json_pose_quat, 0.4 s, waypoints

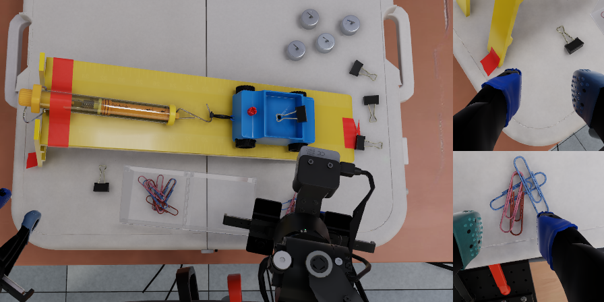R 219 -104 31, 29 -4 -96, -18 -98 -1, 35. L 222 217 94, 61 -41 -68, -56 -83 0, 37. Camera 204 -35 638, 16 3 -99, 1 -100 -2
{"right": {"position": [0.219, -0.104, 0.031], "rotation": [0.006, 0.985, -0.088, 0.147], "gripper": 0.035}, "left": {"position": [0.222, 0.217, 0.094], "rotation": [0.116, 0.876, -0.269, 0.384], "gripper": 0.037}}

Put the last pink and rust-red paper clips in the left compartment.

{"right": {"position": [0.211, -0.102, 0.027], "rotation": [0.011, 0.984, -0.119, 0.129], "gripper": 0.034}, "left": {"position": [0.222, 0.217, 0.093]}}
